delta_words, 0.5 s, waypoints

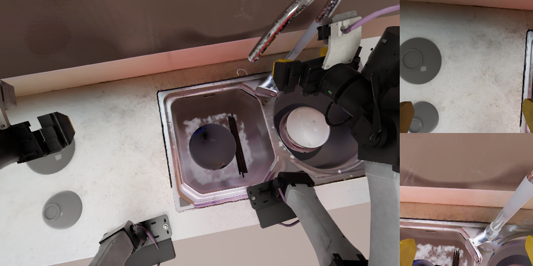R 216 383 250, -23 54 81, 96 0 28, 94. L -315 387 89, -14 89 44, 95 0 30, 94. Camera 699, 0 97 23, 100 0 0

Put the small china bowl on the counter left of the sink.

R right 28 down 33 near 6 tipnear 7 cw 4 tipleft 1 close 55 L left 3 down 4 near 5 ccw 1 close 9
